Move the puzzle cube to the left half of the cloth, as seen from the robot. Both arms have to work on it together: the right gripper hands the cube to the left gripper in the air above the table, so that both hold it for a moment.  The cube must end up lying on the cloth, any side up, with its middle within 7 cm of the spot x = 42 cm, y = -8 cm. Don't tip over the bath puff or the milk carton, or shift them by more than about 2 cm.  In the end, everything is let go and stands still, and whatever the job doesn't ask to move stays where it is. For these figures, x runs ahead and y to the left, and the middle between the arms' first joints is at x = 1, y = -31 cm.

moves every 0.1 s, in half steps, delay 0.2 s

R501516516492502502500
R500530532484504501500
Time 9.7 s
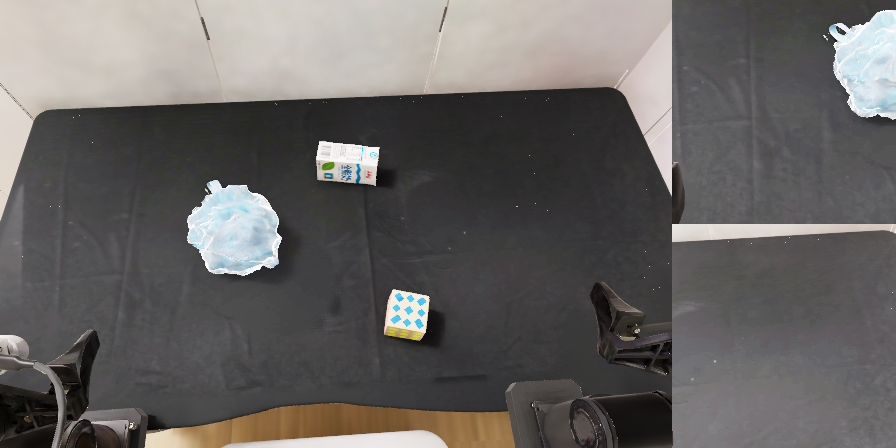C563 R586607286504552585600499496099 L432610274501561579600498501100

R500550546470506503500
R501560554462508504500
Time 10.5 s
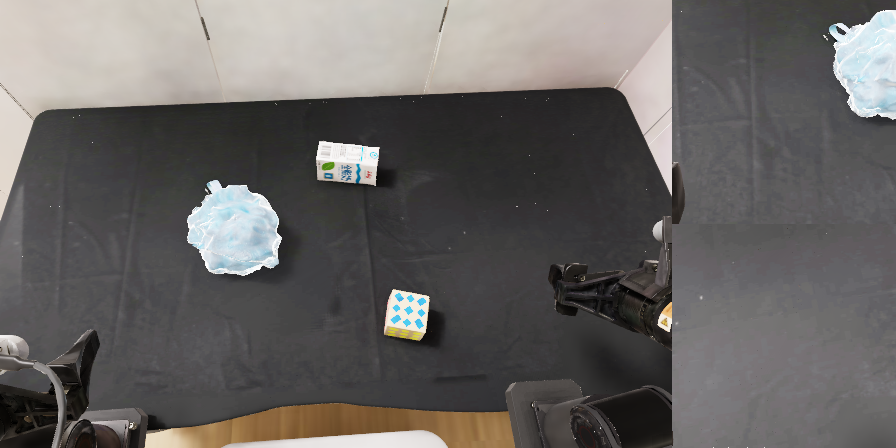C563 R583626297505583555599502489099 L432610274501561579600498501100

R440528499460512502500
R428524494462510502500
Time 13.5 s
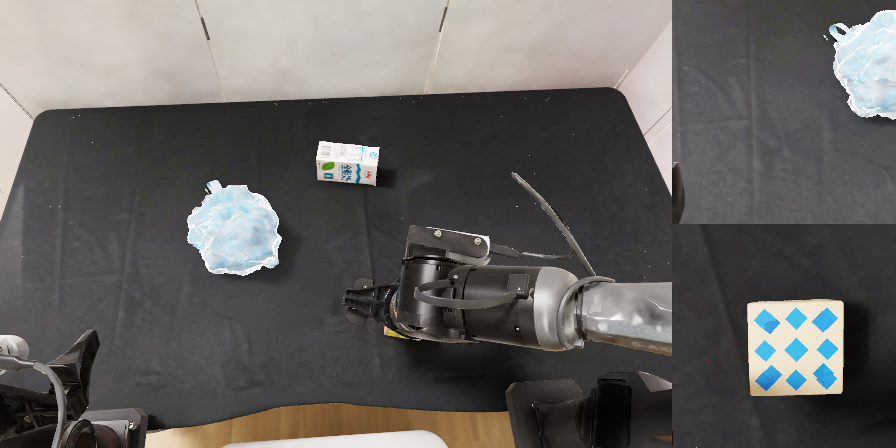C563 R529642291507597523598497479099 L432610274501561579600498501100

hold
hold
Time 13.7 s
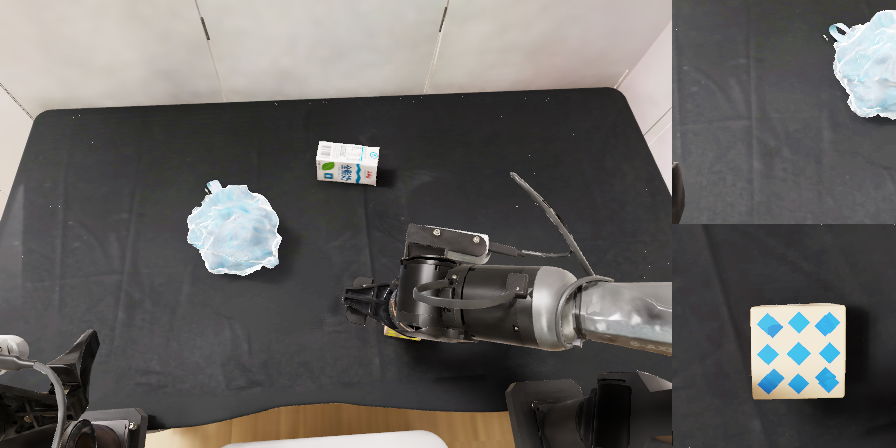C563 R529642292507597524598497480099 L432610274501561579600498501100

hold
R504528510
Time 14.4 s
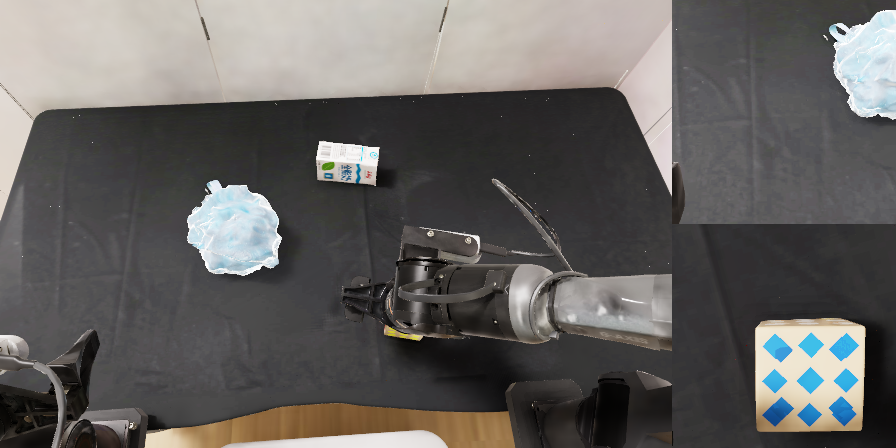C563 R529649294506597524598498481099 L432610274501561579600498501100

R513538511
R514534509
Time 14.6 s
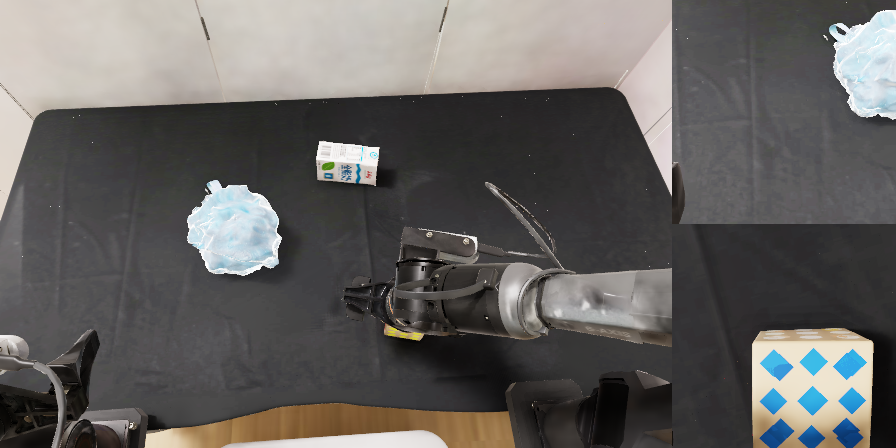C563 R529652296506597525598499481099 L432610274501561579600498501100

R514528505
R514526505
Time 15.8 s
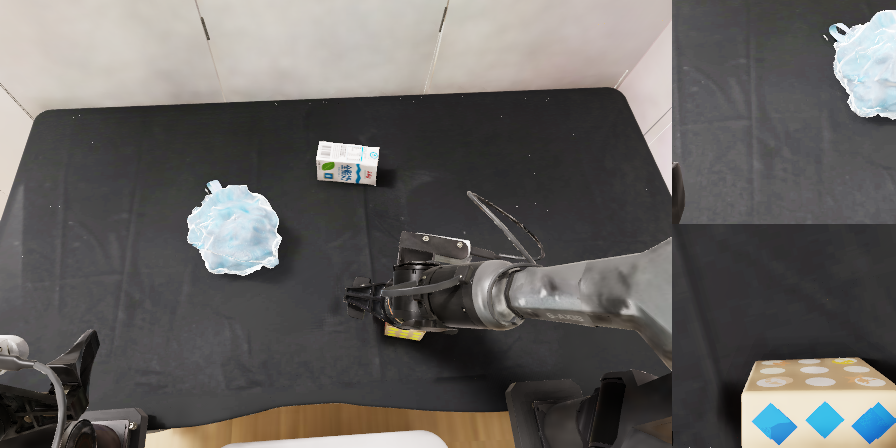C563 R530661298506597525598499481099 L432610274501561579600498501100

R506502498
hold
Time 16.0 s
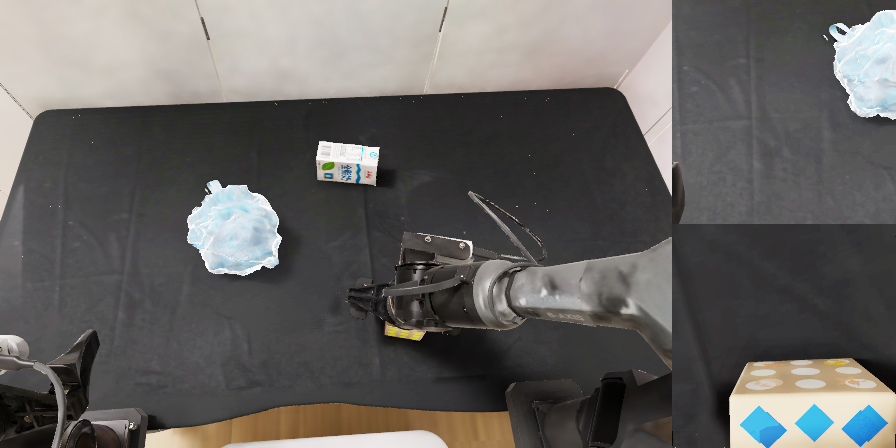C563 R531661298507597524598498481099 L432610274501561579600498501100

hold
hold
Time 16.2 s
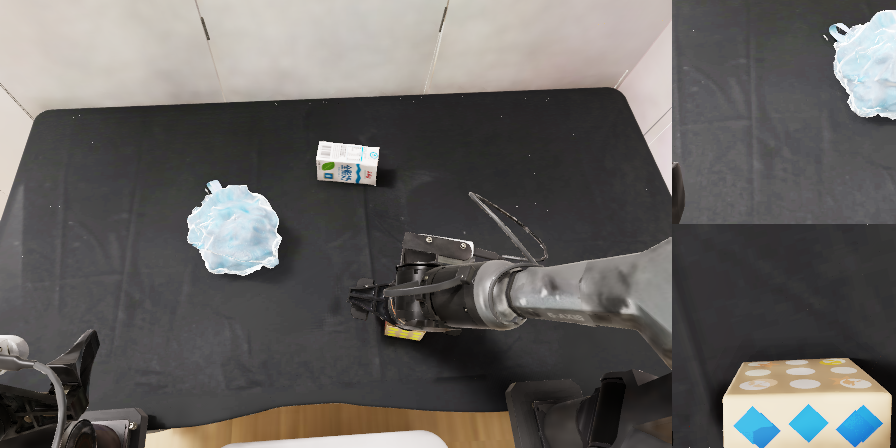C563 R531661298507597524598498480099 L432610274501561579600498501100

hold
R500500500502500500460
R500500500502500500460
R500500500500500500460
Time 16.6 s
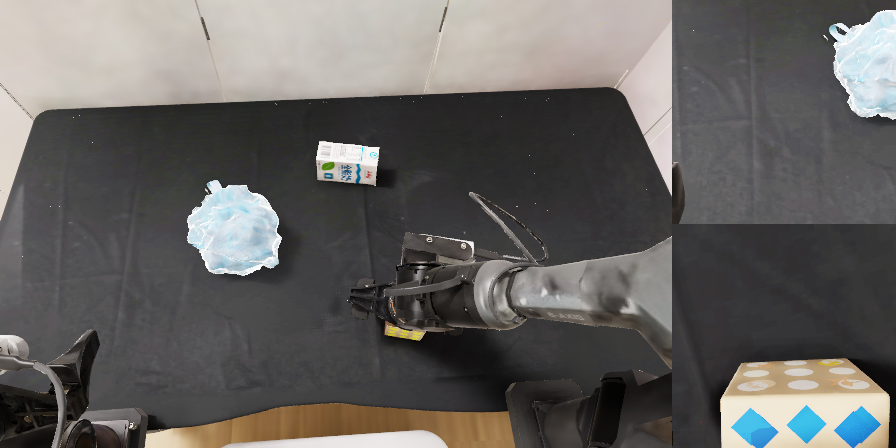C563 R531661298507597524598498480084 L432610274501561579600498501100

R498500500500500500460
R498500500500500500460
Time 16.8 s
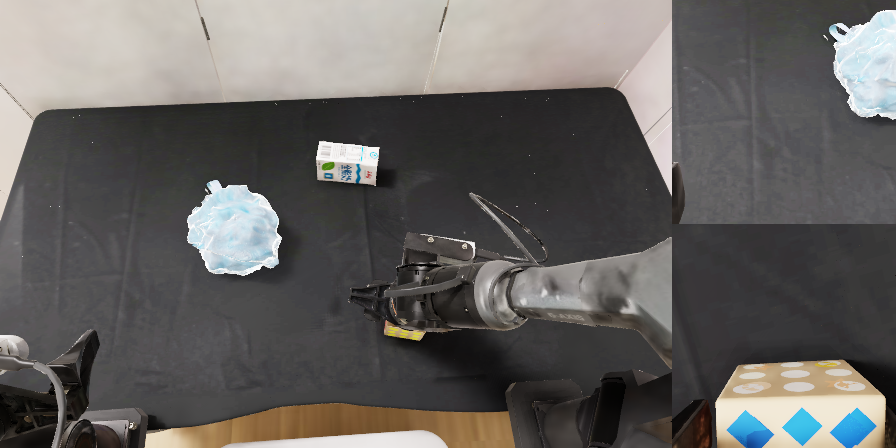C563 R532661298508597524598498480056 L432610274501561579600498501100

R498500500500500500460
R498498500500500500460
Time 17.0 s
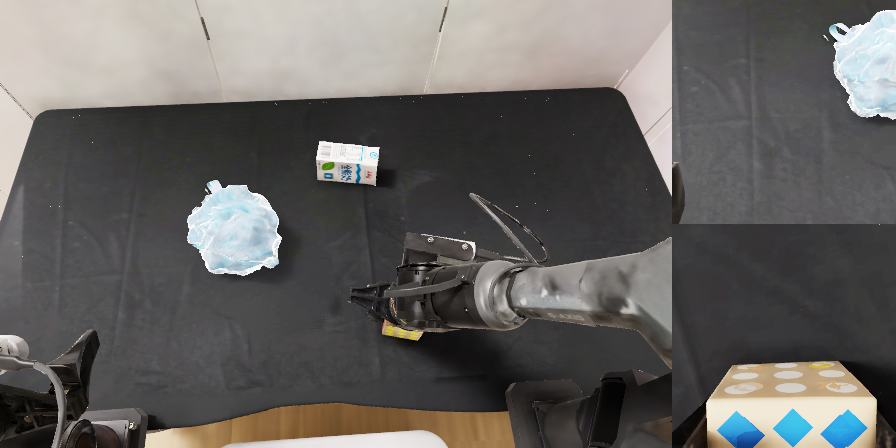C563 R532661298508597524598497480056 L432610274501561579600498501100

R498478500 L501500514
R496456502 L501500526500502500500
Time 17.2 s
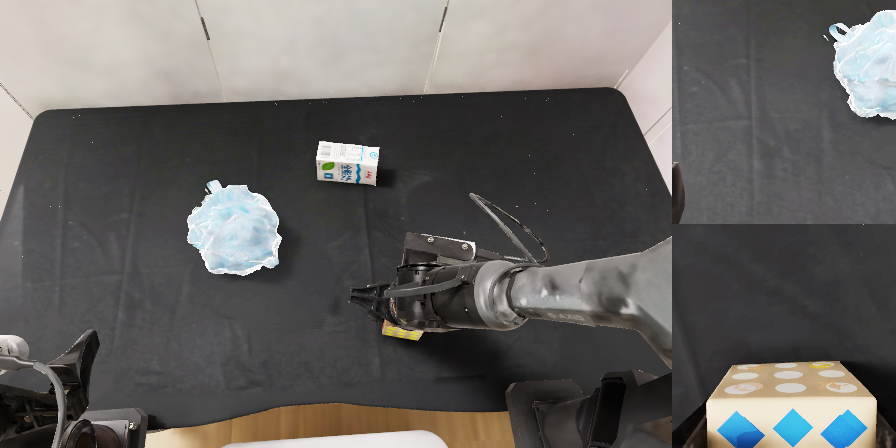C563 R532661298508597524598497480056 L432610274501561579600498501100

R492434510500498506490 L511500553500510500500
R485422517499496512490 L524500573500518498500
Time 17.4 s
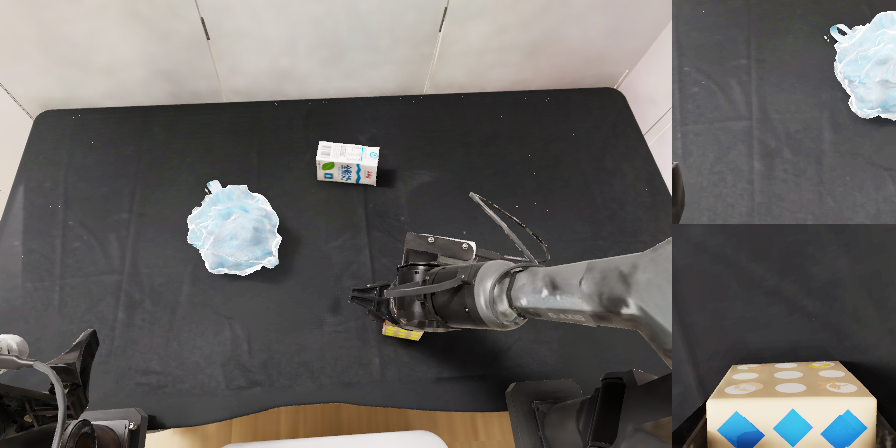C563 R532660298508597524598497480056 L432610275500561579600498501100

R483420519499494514490 L534498584502524498500
R481424527499492518490 L540496586502528498500
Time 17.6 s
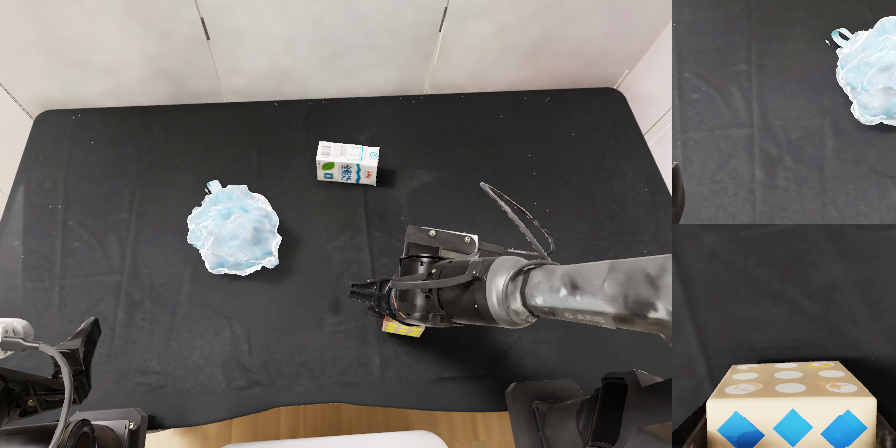C563 R531654299505597524598499481056 L433610280503562579600499498100

R478428533499490522490 L544496584502530498500
R474432537499490524490 L544498582502530498500
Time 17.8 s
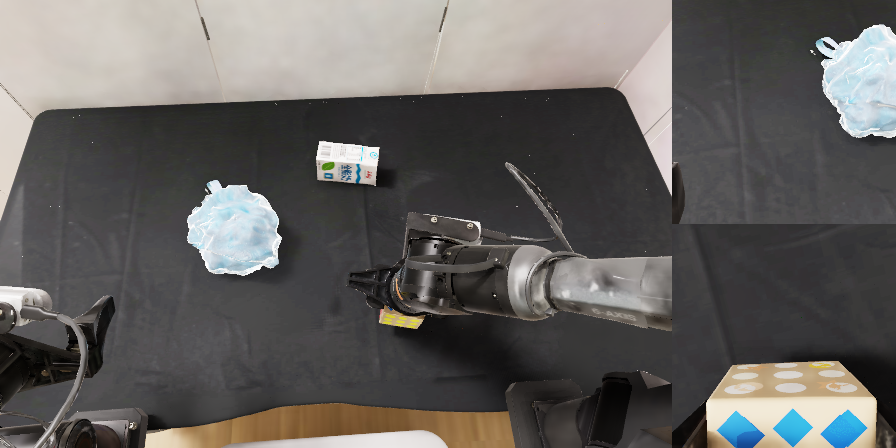C563 R530650301502597524598502482056 L435610286507562578600499492100

R470436543499488526490 L546498580504532498500
R466438546499488528490 L548498580504532496500
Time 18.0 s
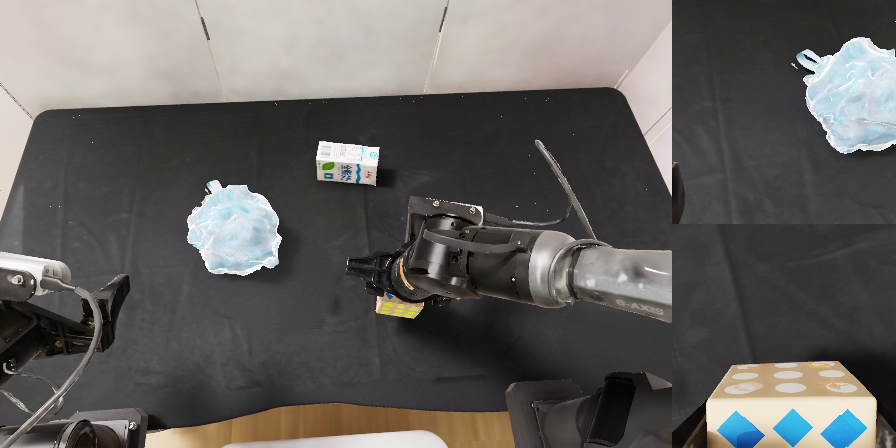C563 R528644304494597523599509486056 L439610294515562577598499481100

R466446542501488526490 L544496572504532498500
R464448546501486528490 L546492572504532496500
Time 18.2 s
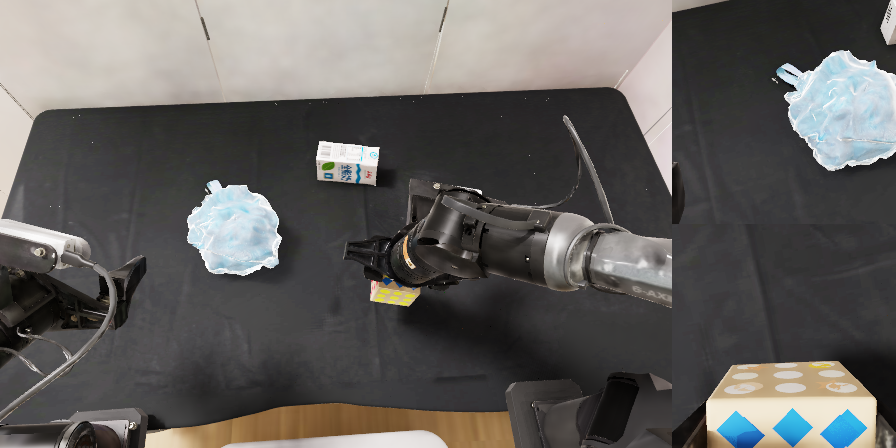C563 R526641307489597522598514488056 L442610298521562576597499474100

R459448552500486532490 L548488576504534496500
R462454548503488530490 L539488562504528496500
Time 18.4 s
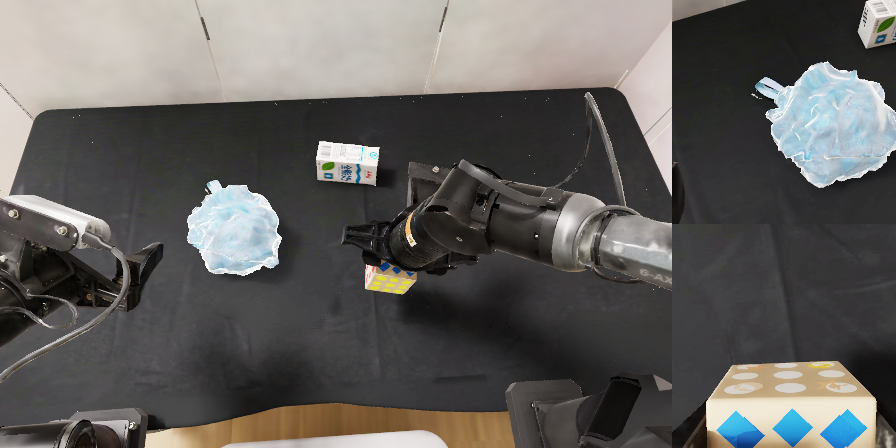C563 R524637311482596520598520491056 L447611305530562573593499463100

R455458554502486532490 L541488562506530498500
R453458560502486534490 L547490566504534496500
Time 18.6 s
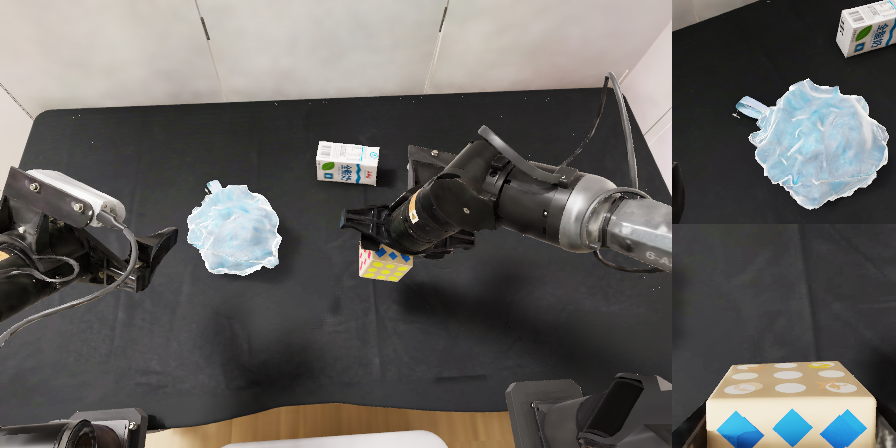C563 R522634314475595519596527494056 L450611309536561570590498456100

R461464550503490528490 L537492552502526496500
R457462556505488530490 L544492550502532496500
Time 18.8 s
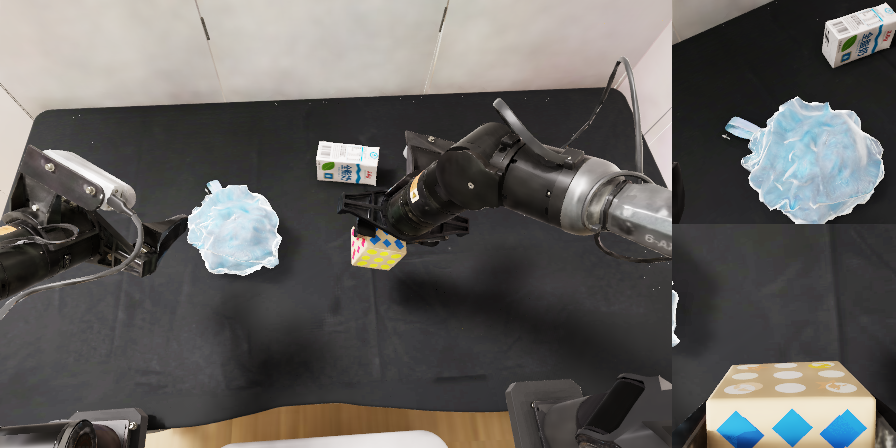C563 R519632318465592516593535498056 L453610316543561567585499447100

R453462564502486534490 L551496553500538496500
R446460575502484538490 L559492559502546496500
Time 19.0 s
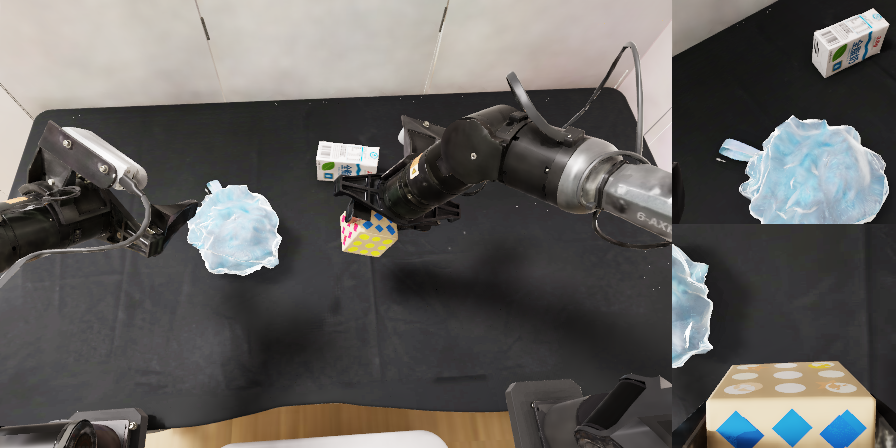C563 R516630322459590515591542500056 L455610320547561565581500442100

R444460577502482540490 L561496559502548496500
R459468550503488530490 L546494536500534496500
